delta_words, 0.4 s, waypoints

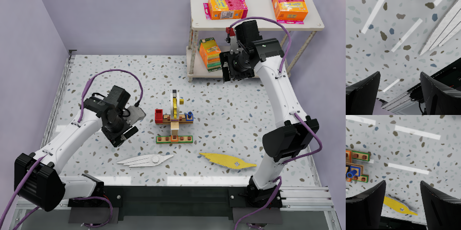R 224 698 552, -11 87 48, 98 1 21, 54. L -216 831 368, 8 98 17, 63 8 -77, 64. Camera 961, 0 87 49, 100 -1 0

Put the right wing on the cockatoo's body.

R left 60 down 19 near 19 tipnear 8 ccw 9 tipright 1 open 1 L up 18 away 15 tipaway 5 ccw 5 tipright 4 open 1
